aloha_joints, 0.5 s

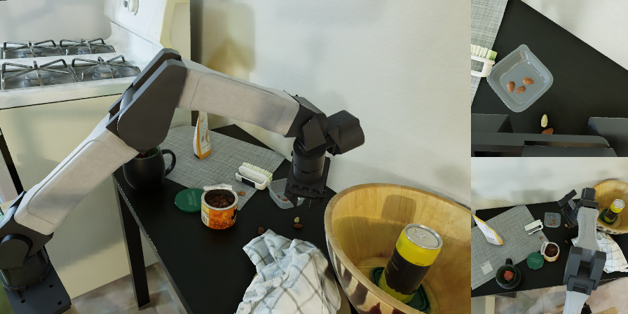R joints -29 138 119 -49 -24 -50, 487 -223 72, 51 19 -84, 42 -91 5, 28. Camera 1 -464 503, 62 59 -52, 71 -70 6
[-0.502, 2.403, 2.080, -0.848, -0.420, -0.866, 0.37]

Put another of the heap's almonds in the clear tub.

[-0.502, 2.459, 2.081, -0.853, -0.417, -0.877, 0.37]
